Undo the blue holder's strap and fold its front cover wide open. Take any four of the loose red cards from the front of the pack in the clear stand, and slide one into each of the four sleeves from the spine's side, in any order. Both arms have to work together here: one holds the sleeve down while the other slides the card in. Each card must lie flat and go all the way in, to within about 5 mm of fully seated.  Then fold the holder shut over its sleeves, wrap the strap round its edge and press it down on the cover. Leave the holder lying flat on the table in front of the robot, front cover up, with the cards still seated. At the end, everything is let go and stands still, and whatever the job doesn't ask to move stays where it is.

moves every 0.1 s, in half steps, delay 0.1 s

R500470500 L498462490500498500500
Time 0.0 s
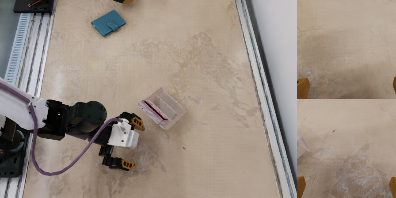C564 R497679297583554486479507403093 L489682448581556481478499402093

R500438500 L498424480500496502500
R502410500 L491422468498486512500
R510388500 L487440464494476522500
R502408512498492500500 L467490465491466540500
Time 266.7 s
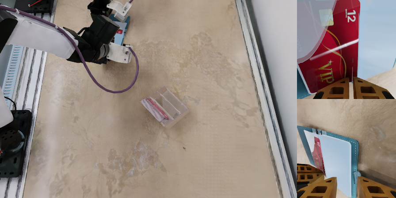C564 R467685390511573568479568430020 L456689410486594469479467408000

R516464500510500486500 L528470497494494484500
R508476500506498490500 L528470497494494484500
R506480498504498492500 L530470495494496484500
R508478500504498492500 L530470495494496484500
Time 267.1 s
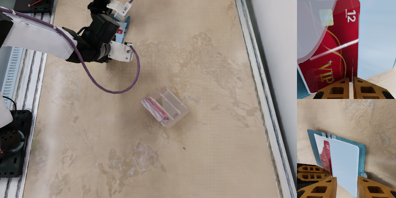C564 R469683389513571569480570432020 L456689410486594469479467408000

R508480500504498492500 L530470495494496484500
R508478500506498492500 L530470497494496484500
R508478500506500492500 L530470495494496484500
R508478500506500492500 L528470495494496484500
R508480500504500492500 L530470495494496484500
R508480500504500492500 L530470495494496484500
R508480500506500492500 L530470495494496484500
R508478500506500492500 L528470497494494484500
R508480500504500492500 L530470495494496484500
R508480500504500492500 L528472495494496484500
R508478500504500492500 L526478496496496486500
R508480500504500492500 L526478496496496486500
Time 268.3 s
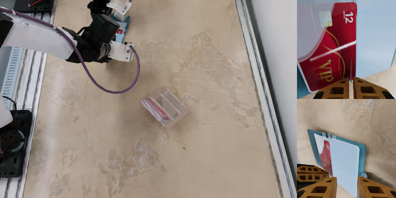C564 R469683390513571569481570432020 L456688410487594469479467408000

R508478500504500492500 L526478496496496486500
R508478500504500492500 L526478496496496486500
R508478500504500492500 L526478496496496486500
R508480500504500492500 L524480496496496488500
R508480500504500492500 L518488496498498492500
R508482500504500492500 L512494498
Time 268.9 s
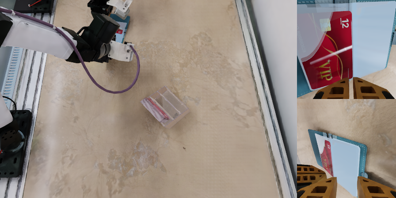C564 R469682390513571570481571432020 L458686409491594468478466408000

R506486498504500494500 L510496498
R506486498504500494500 L510496498
R506486500504500494500 L510496498
R510488504504500492500 L510508492
R514488506504502492500 L508518488
R514488508504502492500 L506522488500498498500
R514492508504502492500 L502530490
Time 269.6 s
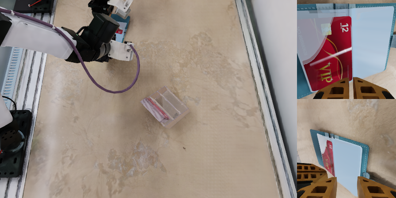C564 R469682390514570570481571432020 L459685409494594467479466408000

R514494508504502492500 L494538492
R514496508502502494500 L488540496504500504500
R514502508502502494500 L484544500506500506500
R514506508 L486542502504500506500
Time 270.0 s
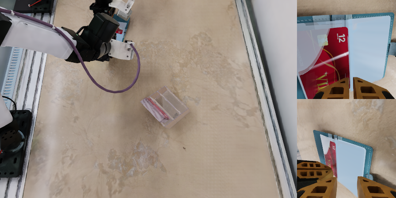C564 R470681390515569571482572433020 L461687407496594466478466408000

R514506508 L488538502504500506500
R512508506 L488534504504500508500
R512510504 L486528504504500508500
R506512500 L486524504504502508500
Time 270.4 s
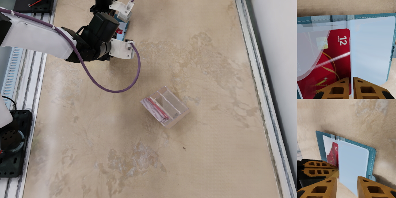C564 R470680391516568572483573434020 L461689407497594466479466408000

R502514498498500500500 L486518502502502508500
R502514498 L486518502502502508500
R502514498 L486520502502502508500
R502514498 L486520502502502508500
R500514498 L486520502502502508500
R500514498 L484520502502502508500
R500514498 L486518502502502508500
R500514498 L486518502502502508500
R500514498 L486518502502502508500
R500514498 L486518502502502508500
R502514498 L486518502502502508500
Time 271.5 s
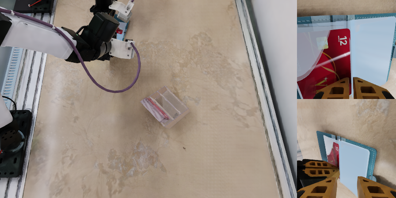C564 R470680391516568572483574434020 L461689407497594466479466408000

R500514498 L486518504502502508500
R500512498 L490516506504502506500
R500510500 L490514508504502504500
R500510498 L490514508504502504500
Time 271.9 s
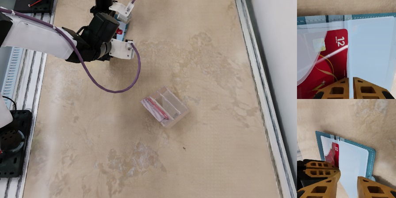C564 R470681391516568572483573434020 L461689406496593465479465409000

R500510498 L490514508506502504500
R502510498 L490514508506502504500
R500510498 L490514508504502504500
R500510500 L490514508506502504500
R500510500 L490514508506502504500
R500510500 L490514508506502504500
R502510498 L490514508504502504500
R502510498 L490514508504502504500
R502508498 L490514508504502504500
R500506500 L490514508506502504500
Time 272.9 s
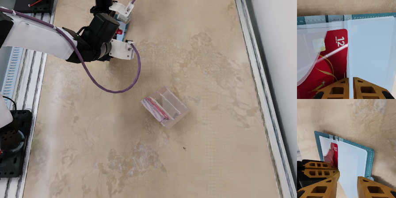C564 R470681391515568571483573434020 L461689406495593465479465409000

R500506500 L490512508506502504500
R502506500 L490514508506502504500
R502506500 L490512508504502504500
R502504500 L490512508504502504500
L490512508506500504500
L490512508506500504500
R504506506 L490512510506500504500
R506508510 L490512508504500504500
R510508514500502498500 L490512508504500504500
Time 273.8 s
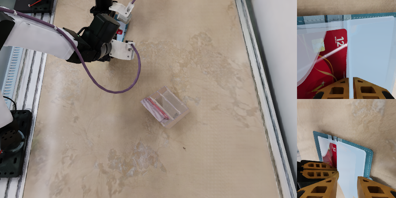C564 R470682391515569571483573433020 L461689406495593465479465409000

R514504518 L490512510506500504500
R516496520502504494500 L490512510506500504500
R514488520504504494500 L490512510506500504500
R514482520504502494500 L490512508504500504500
